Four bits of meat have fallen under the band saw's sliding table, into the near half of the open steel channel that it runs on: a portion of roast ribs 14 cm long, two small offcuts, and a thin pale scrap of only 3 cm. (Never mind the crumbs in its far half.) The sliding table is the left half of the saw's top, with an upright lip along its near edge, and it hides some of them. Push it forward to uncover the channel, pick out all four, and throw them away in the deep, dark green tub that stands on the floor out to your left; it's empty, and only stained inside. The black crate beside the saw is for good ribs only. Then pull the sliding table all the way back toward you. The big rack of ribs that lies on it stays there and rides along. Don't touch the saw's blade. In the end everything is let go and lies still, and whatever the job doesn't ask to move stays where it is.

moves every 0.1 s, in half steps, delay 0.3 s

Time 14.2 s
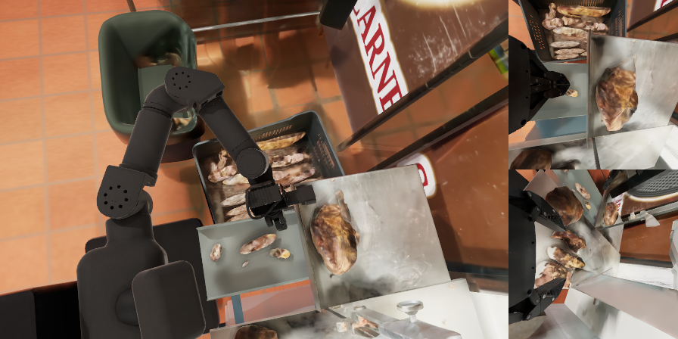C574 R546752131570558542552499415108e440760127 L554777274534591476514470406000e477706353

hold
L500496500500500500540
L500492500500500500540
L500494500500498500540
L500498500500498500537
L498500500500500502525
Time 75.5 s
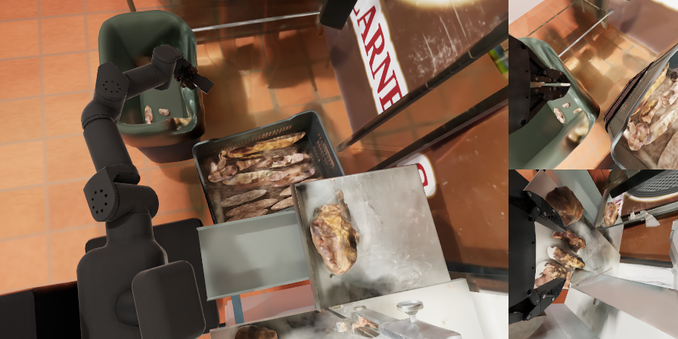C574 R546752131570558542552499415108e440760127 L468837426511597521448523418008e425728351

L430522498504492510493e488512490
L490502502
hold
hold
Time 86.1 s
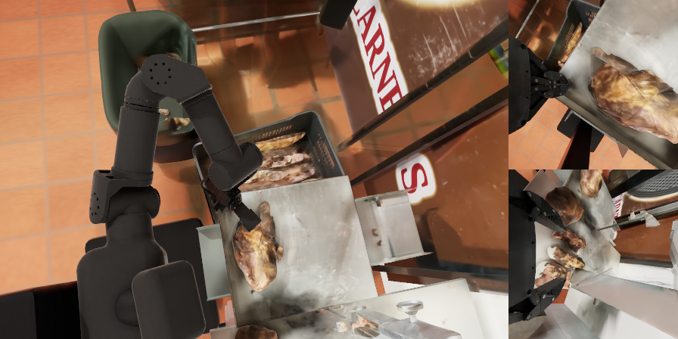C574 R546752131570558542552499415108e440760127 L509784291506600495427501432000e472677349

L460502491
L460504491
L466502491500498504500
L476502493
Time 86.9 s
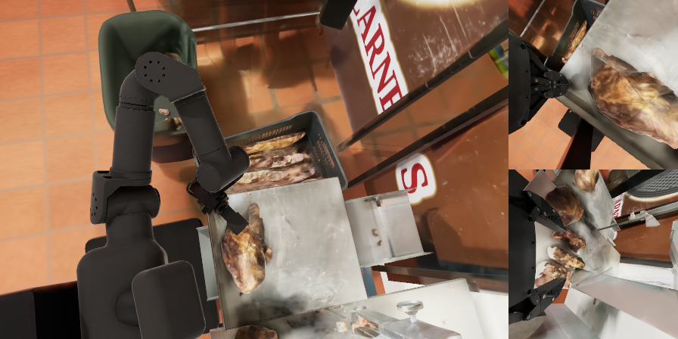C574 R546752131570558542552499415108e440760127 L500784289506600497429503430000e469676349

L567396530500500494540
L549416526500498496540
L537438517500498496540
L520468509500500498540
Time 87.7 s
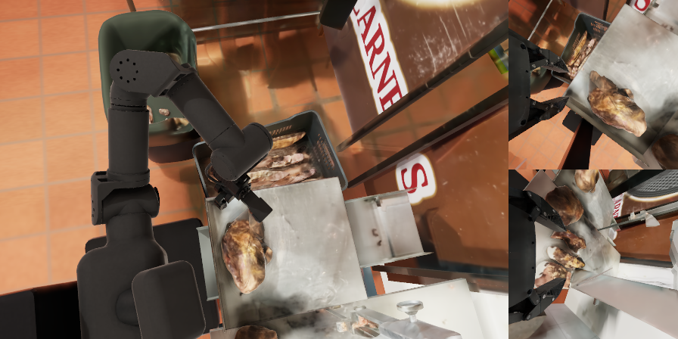C574 R546752131570558542552499415108e440760127 L512759295503600497429500430071e465667345

L502500500500500500507
hold
hold
hold
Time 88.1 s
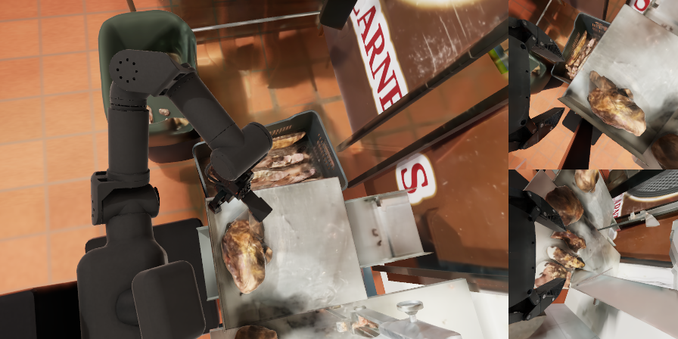C574 R546752131570558542552499415108e440760127 L512759295503600496429499430107e464667345

hold
hold
hold
hold
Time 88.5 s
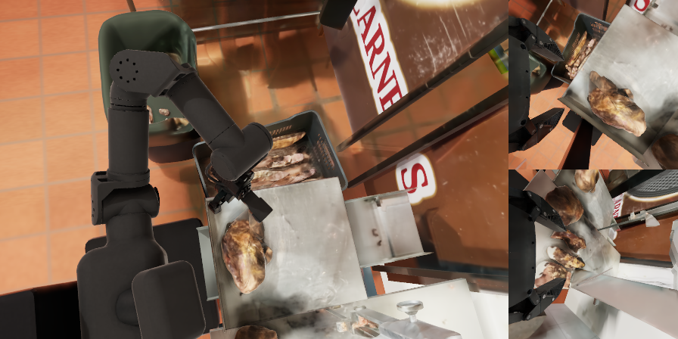C574 R546752131570558542552499415108e440760127 L512759295503600496429500430108e465667345

hold
hold
hold
hold
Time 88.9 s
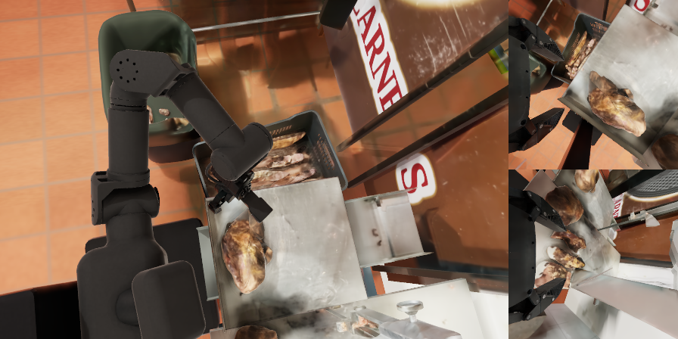C574 R546752131570558542552499415108e440760127 L512759295503600496429500430108e465667345

hold
hold
hold
hold
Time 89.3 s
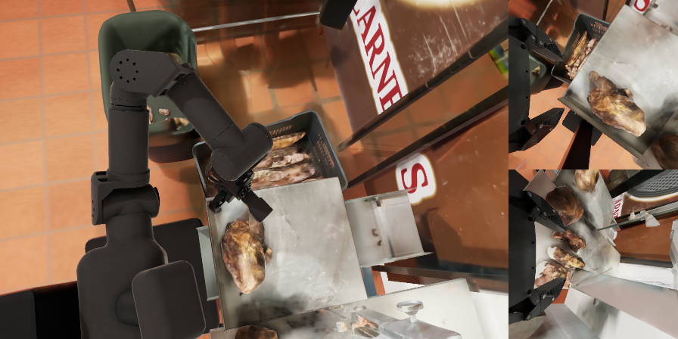C574 R546752131570558542552499415108e440760127 L512759295503600496429500430108e465667345

done
